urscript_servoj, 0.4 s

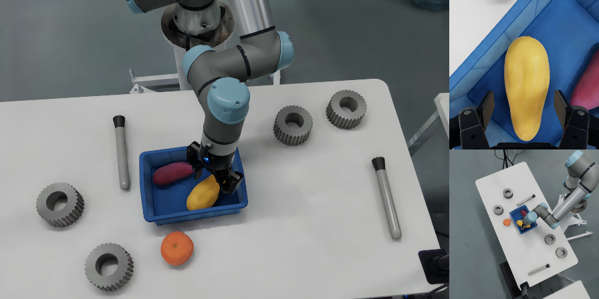R joints 136 -110 -112 -42 78 60, 524 276 63, 21 -6 -98, -26 -96 0, 69. Camera 850 440 966, -42 -17 -89, -39 92 1
servoj([2.3708, -1.9129, -1.9477, -0.7365, 1.3644, 1.0555])
rq_move(57)

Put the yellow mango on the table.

servoj([2.3606, -1.9668, -1.9587, -0.6708, 1.3662, 1.0450])
